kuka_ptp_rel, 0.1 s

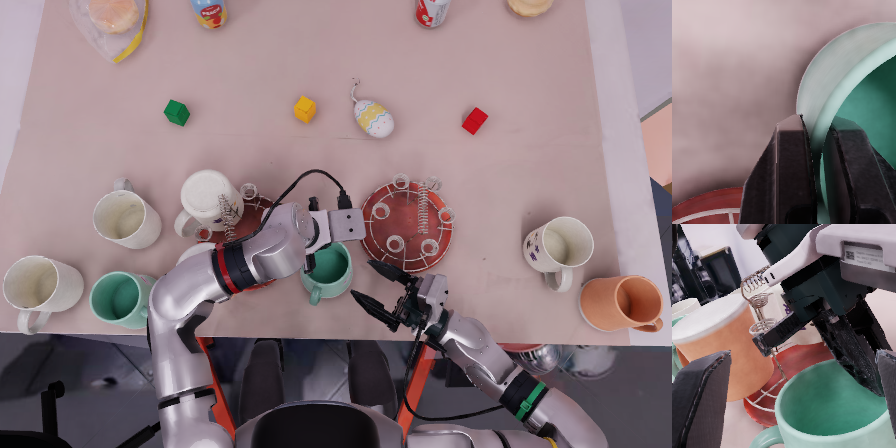R joints 0 -79 31 -36 76 -22 23, 230 -69 168, 53 84 6, 81 -49 -31, 54. L joints -90 32 -65 6 -37 71 -48, 311 -9 84, 9 -32 -94, -99 -15 -5, 6. Camera 137 -5 853, 26 -3 -97, -2 -100 2

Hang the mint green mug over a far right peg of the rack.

R: PTP_REL {A1 -0.09, A2 0.12, A3 0.01, A4 0.36, A5 -0.11, A6 -0.26, A7 0.42}
R: GRIP(54.6)
L: PTP_REL {A1 -0.51, A2 0.01, A3 0.06, A4 0.25, A5 -0.03, A6 0.18, A7 -0.33}
L: GRIP(0.0)
